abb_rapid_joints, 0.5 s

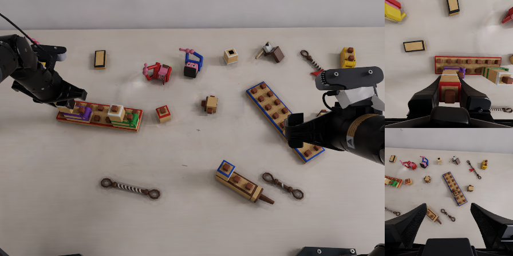R joints 27 58 -51 -22 58 38, 242 -221 249, 59 4 -80, 7 -100 0, 100. L joints 2 112 -76 -5 52 16, 399 316 90, 17 -3 -99, -18 -98 0, 31. Camera -4 8 698, 47 -1 -88, -2 -100 0
T_ROB_R: MoveAbsJ [27.1,58.0,-51.4,-21.8,58.5,37.7], vmax, fine, tool0;
T_ROB_R: g_MoveTo 99.6;
T_ROB_L: MoveAbsJ [2.4,112.0,-75.6,-4.6,51.5,16.3], vmax, fine, tool0;
T_ROB_L: g_MoveTo 31.1;

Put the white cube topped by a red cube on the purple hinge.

T_ROB_L: MoveAbsJ [2.1,112.3,-74.8,-4.4,50.0,15.9], vmax, fine, tool0;
T_ROB_L: g_MoveTo 0.0;
